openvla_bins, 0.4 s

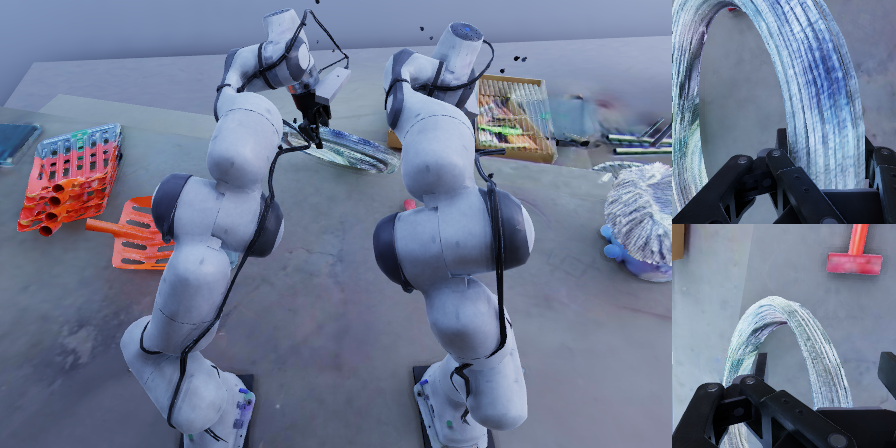R 225 -256 1064, -10 37 93, 3 93 -37, 84. L -36 -240 1072, 28 66 70, -40 74 -54, 50. Camera 1093, -2 -56 -83

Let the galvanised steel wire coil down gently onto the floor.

76 133 109 122 115 139 243 128 128 128 128 128 128 25
